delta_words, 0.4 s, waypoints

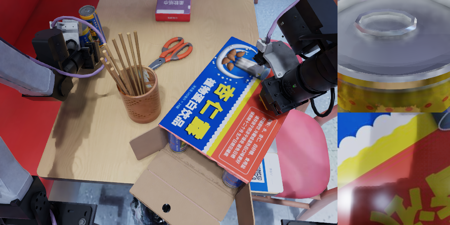R 195 429 279, -14 94 31, 91 0 41, 0. L -281 502 538, 3 36 93, 100 1 -3, 50. Camera 581, -4 86 51, 100 5 0

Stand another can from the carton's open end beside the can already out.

R right 1 down 2 tipaway 0 L right 5 down 1 away 5 tipaway 1 cw 3 tipright 1 close 16
